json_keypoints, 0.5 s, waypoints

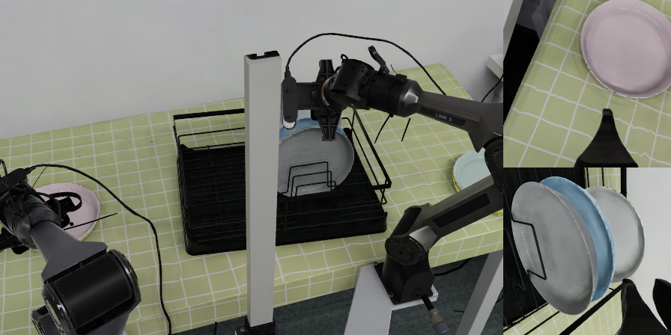R 260 -207 244, 70 -7 -71, 70 -17 70, 19. L 200 333 121, 55 3 -83, 32 -93 17, 53. Camera -600 168 957, 70 -20 -68, -27 -96 0
{"right": {"points": [176.4, -198.7, 329.9, 246.8, -203.6, 230.9, 273.6, -210.0, 257.9]}, "left": {"points": [133.6, 328.5, 221.5, 211.3, 298.5, 127.8, 188.0, 366.7, 115.1]}}

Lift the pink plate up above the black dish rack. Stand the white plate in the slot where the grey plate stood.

{"right": {"points": [272.1, -190.3, 335.9, 318.5, -205.8, 224.6, 351.4, -207.0, 245.2]}, "left": {"points": [168.9, 362.0, 218.6, 233.7, 328.1, 118.9, 205.0, 377.8, 101.3]}}
